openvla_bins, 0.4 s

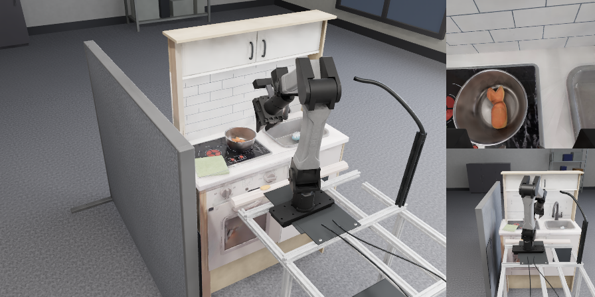R 142 -69 1451, -40 34 85, 87 -16 47, 36. Camera 801, 1 -85 -53

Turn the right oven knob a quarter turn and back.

147 156 97 157 137 122 192
